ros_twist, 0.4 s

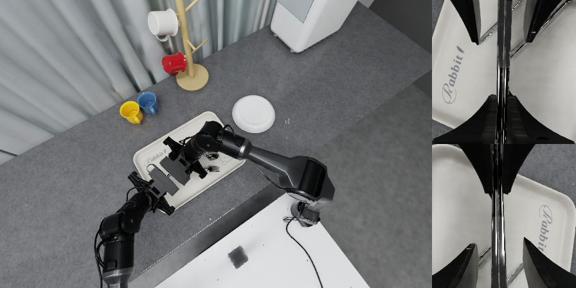R 367 13 114, 17 53 -83, 91 24 35, 36. L 349 80 106, 41 -41 -82, -91 -23 -34, 10. Camera 155 -4 760, 29 -20 -93, -56 -83 0

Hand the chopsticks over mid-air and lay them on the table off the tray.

right_twist: {linear: {x: -0.018, y: -0.049, z: 0.074}, angular: {x: 0.07, y: 0.03, z: -0.23}}
right_gripper: {position: 0.038}
left_twist: {linear: {x: -0.003, y: 0.038, z: -0.014}, angular: {x: -0.04, y: 0.07, z: 0.30}}
left_gripper: {position: 0.000}
